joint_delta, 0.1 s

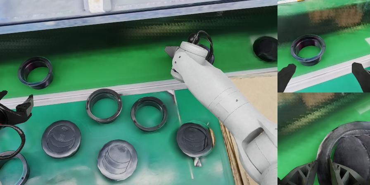R joints -49 -65 43 -63 87 19 -52, 632 -250 46, 62 -21 -75, -47 -87 -15, 18. L joints 94 -83 -117 -118 28 51 -63, 462 296 186, 78 -22 -59, -29 -96 -3, 82. Camera 102 -4 841, 44 -6 -90, -14 -99 0

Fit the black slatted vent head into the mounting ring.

R488515516410521511436482
